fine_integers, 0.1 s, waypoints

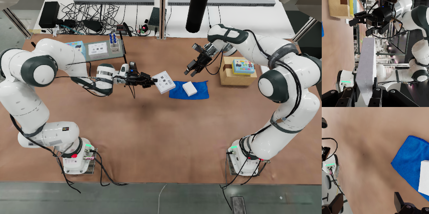R 437 -166 223, -40 61 -68, 33 -60 -73, 88. L 353 42 269, -15 -99 7, 5 6 100, 25. Camera -204 25 1159, 40 -2 -91, 1 -100 2
43679,-16551,22341,-22599,-6192,3162,8801,35334,4178,26913,15006,-789,-1519,2482

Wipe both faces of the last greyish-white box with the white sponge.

44688,-19829,19042,-26204,-6572,1936,8864,33087,5576,26481,15685,705,625,15
